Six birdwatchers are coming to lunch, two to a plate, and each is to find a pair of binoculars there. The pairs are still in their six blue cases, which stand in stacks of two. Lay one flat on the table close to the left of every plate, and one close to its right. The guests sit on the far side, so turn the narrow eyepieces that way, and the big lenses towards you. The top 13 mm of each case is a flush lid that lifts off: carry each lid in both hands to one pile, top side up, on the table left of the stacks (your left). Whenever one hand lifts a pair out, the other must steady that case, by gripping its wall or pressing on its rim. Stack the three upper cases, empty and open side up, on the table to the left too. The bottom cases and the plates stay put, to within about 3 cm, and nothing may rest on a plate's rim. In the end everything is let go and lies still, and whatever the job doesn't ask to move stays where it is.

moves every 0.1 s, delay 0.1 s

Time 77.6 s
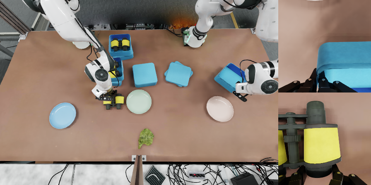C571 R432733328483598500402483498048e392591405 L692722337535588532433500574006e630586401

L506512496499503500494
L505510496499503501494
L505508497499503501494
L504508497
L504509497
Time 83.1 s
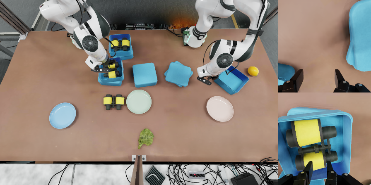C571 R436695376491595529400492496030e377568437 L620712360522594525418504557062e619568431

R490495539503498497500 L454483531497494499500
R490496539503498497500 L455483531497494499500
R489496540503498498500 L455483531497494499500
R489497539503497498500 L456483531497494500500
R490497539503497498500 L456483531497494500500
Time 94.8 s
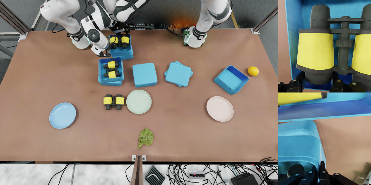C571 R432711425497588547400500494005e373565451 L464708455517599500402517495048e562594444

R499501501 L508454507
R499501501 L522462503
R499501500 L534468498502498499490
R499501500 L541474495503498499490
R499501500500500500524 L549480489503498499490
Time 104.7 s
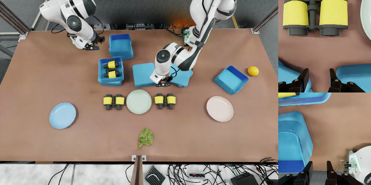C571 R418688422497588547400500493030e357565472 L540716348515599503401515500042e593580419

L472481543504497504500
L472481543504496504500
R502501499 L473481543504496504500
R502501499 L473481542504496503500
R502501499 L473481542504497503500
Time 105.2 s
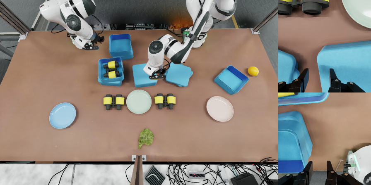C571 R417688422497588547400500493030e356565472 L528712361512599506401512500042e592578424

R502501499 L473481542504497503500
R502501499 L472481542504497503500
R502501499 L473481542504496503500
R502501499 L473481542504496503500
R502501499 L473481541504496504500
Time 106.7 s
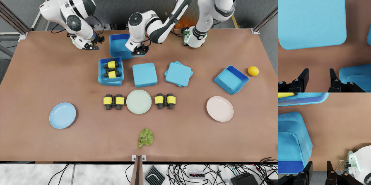C571 R417688422497588547400500494030e357565472 L496702403504599514400504498042e588575434

L467483538505497503500
L466486538505497502500
L466490538505497502500
L465495538505497502500
L468502532505497502500
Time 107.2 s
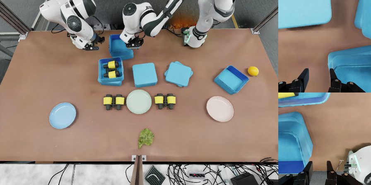C571 R417688422497588547400500494030e357565471 L486698416501599516400502497042e586576437

L472507527505497502500
L478513518505497502500
L483516512504497502500
L486519508504497502500
L487518507503497502500
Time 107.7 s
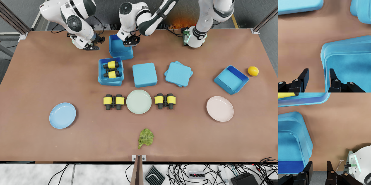C571 R418688422497588547400500494030e357565471 L481702424501598518400502497042e582578437

L489513506503497502500
L490511506503497502500
L491508506502497502500
L491507506502497502500
L492506506502497502500
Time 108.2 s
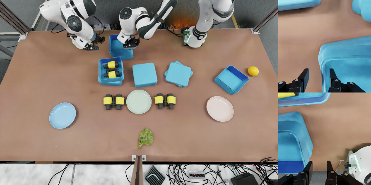C571 R418688422497588547400500494030e357565471 L480709425501598519400501497042e579581435

L493505505502497502500
L493505504502497501500
L494505504502497501500
L494505504502498501500
L493502503502498502500
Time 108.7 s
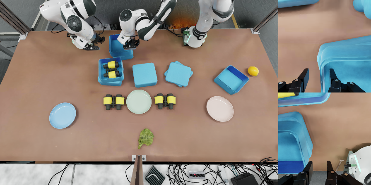C571 R418688422497588547400500494030e357565471 L480712426501598519400502496042e578582435

L493500503501498502500
L493498502501498502500
L494497502501498502500
L494497502501498502500
L494497501501498502500
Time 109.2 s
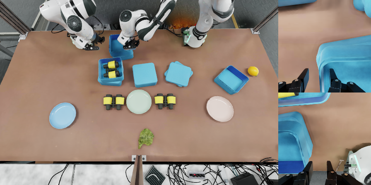C571 R418688422497588547400500494030e357565471 L479713427500598519400501496042e577582435

L496498502502498501500
L497498502
L498498502
L498498501
L498499500
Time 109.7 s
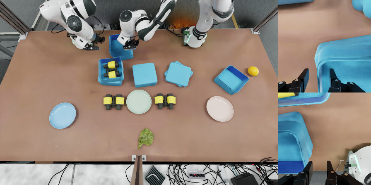C571 R418688422497588547400500494030e357565471 L478712427499598520400500495042e577582435

L498499500
hold
hold
hold
hold
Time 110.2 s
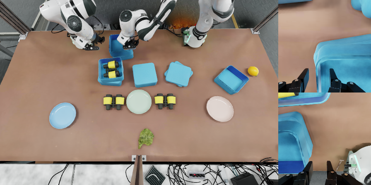C571 R418688422497588547400500494030e357565471 L478712427499598521400500494042e577582435

hold
hold
hold
hold
hold
hold
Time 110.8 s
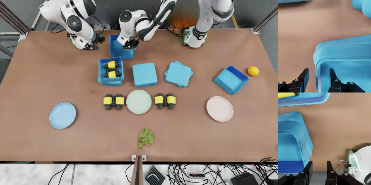C571 R418688422497588547400500494030e357565471 L478712427499598521400500494042e577583434

L501499499499500500460
L501500499499500500460
L501500500499500500460
L501500500499500500475
L501498500499500500490
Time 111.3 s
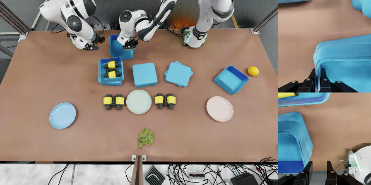C571 R418688422497588547400500494030e357565471 L478712427499598521400500494008e577583434

L501497500499500500495
L502482499499500500495
L502468498499500500495
L506458489499501500495
L511452481499502501495
L517452473499503501495
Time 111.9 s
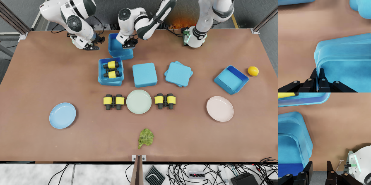C571 R418688422497588547400500494030e357565471 L478707426500598521400501495006e579581435

L521456468500504501495
L524463466500504501495
L524468467500504501495
L525474467500504501495
L526478467500505501495
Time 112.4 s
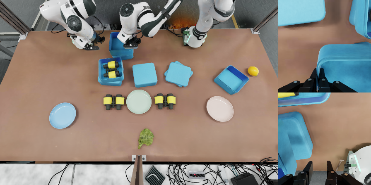C571 R418688422497588547400500494030e357565472 L484694414501598520400501499006e586577435

L528484465500505501495
L530487464500505502495
L532490463500504502495
L534491464500504501495
L536492465500504501495
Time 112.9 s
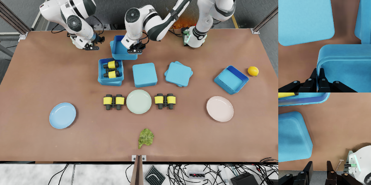C571 R417688422497588547400500494030e357565472 L493691399502598520400501504006e590575433

L536492466500504501495
L536492466500505501495
L536491466500505501495
L536491466500505501495
L536491465499505501495
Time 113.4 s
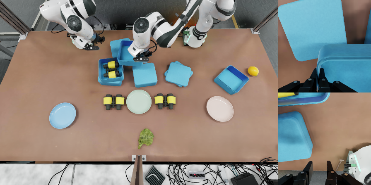C571 R417688422497588547400500494030e357565472 L504691385503598521400501509006e593575430

L535491465499505501495
L535491464499505501495
L535491464499505500495
L536491464498505500495
L537491465498505500494
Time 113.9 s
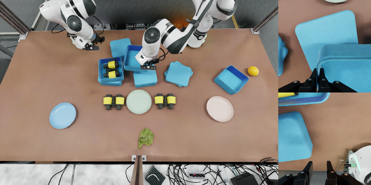C571 R417688422497588547400500494030e357565472 L515691372503597522401500513006e596575427

L538492465498505500495
L541493467498506499495
L543493468498506499495
L545493470497506498495
L547494471497506498495
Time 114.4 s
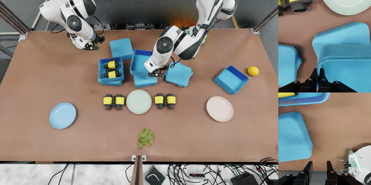C571 R417688422497588547400500494030e357565472 L527691359502597523401498517006e599575425

L548494472497506498495
L549494473498506498495
L550494474498507498495
L550494474498507498494
L550494474497506498495
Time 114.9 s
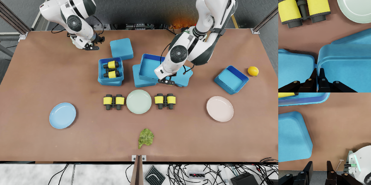C571 R417688422497588547400500494030e357565472 L542691349503597522402498522006e602575422

L549494475497506498495
L549494475498506498495
L549495476498506498495
L537494483498505498495
L535495486498505498495
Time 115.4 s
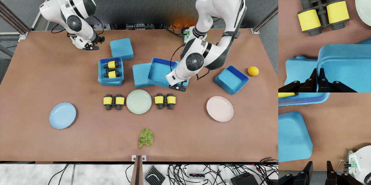C571 R417688422497588547400500494030e357565472 L557692339504598522404498526006e605575420

L532495488498505498495
L532496488498505498495
L527496491498505498495
L526496493498504498494
L523496495498504497495
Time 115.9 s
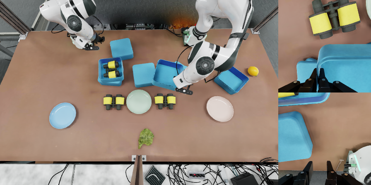C571 R417688422497588547400500494030e357565472 L566692335504598521404497529006e607575419

L523497496498504497495
L522497497498504497495
L521497497498504498494
L521497497498504498495
L521497497498503498495
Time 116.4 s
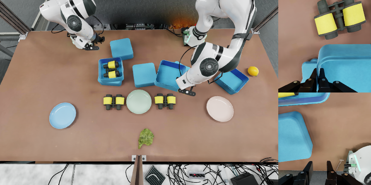C571 R417688422497588547400500494030e357565472 L570692333505598521405498531006e608575419

L521497498498503498495
L518497499498503498494
L515496499498503498495
L512496500498503497495
L511496500498503497495
